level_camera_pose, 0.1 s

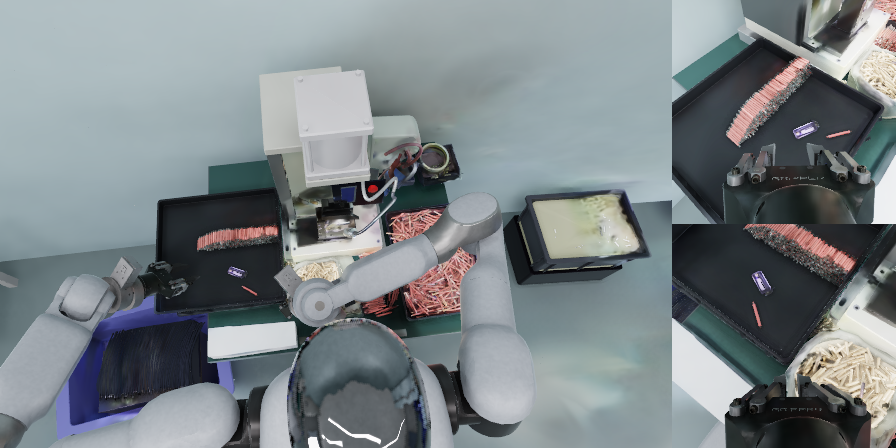R -137 1171 276, -28 93 25, 73 3 69, 13. L -381 1121 336, 42 79 44, 73 0 -68, 39. Camera 1288, -2 92 38, 100 2 0
R466793319472593525573503569013 L405780334542579544573500432039

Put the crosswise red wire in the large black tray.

R478793314479595522579503561014 L405780334542579544573500432040
